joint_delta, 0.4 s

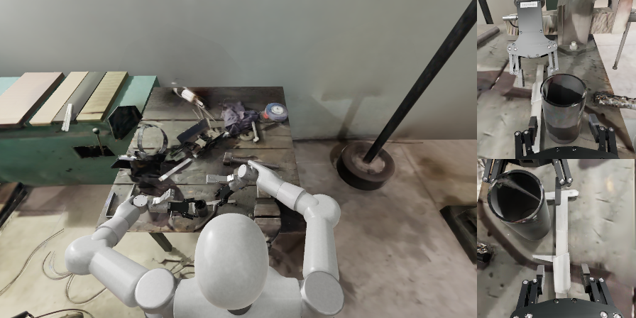R joints 82 13 -96 -62 48 25 52, 471 118 41, -8 61 -79, 99 14 0, 47. L joints -77 61 116 -68 -79 -32 -69, 415 221 47, 9 -95 -31, -100 -10 0, 69. Camera -87 -14 1081, 62 2 -79, 2 -100 -2

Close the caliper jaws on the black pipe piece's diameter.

R482494493514494485492501 L398537528451625635553501
